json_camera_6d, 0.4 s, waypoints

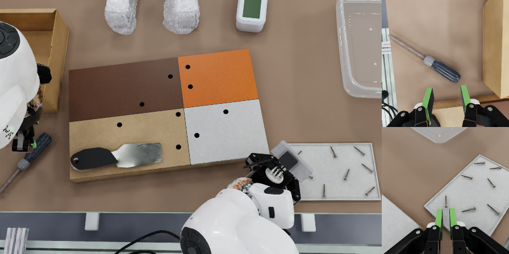R 208 82 830, 59 -31 75, 69 68 -27, 14. L -335 11 807, -22 36 91, -4 -93 36, 48. Camera 856, -3 -34 -94
{"right": {"position": [0.208, 0.082, 0.830], "rotation": [0.424, -0.671, -0.608, 0.688, 0.675, -0.265], "gripper": 0.014}, "left": {"position": [-0.335, 0.011, 0.807], "rotation": [-0.974, -0.042, -0.222, -0.042, -0.932, 0.359], "gripper": 0.048}}

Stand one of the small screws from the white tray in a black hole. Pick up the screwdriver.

{"right": {"position": [0.208, 0.082, 0.830], "rotation": [0.425, -0.672, -0.607, 0.688, 0.675, -0.265], "gripper": 0.014}, "left": {"position": [-0.352, 0.022, 0.825], "rotation": [-0.778, 0.328, -0.536, -0.540, -0.785, 0.304], "gripper": 0.048}}
